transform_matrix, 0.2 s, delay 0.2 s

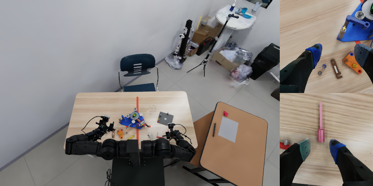R 202 -296 25, 26 4 -97, 14 -99 0, 28. L 269 219 205, 72 -27 -64, -35 -94 0, 50. Camera -172 -30 1359, 53 0 -85, -1 -100 -1
right matrix: 0.955 0.142 0.259 0.202 0.137 -0.990 0.038 -0.296 0.262 0.000 -0.965 0.025; gripper: 0.028
left matrix: 0.603 -0.353 0.715 0.269 -0.225 -0.936 -0.272 0.219 0.765 0.003 -0.644 0.205; gripper: 0.050

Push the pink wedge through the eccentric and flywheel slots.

right matrix: 0.954 0.143 0.265 0.206 0.138 -0.990 0.037 -0.296 0.268 0.001 -0.963 0.014; gripper: 0.027
left matrix: 0.602 -0.354 0.716 0.269 -0.225 -0.935 -0.273 0.219 0.766 0.003 -0.643 0.205; gripper: 0.051
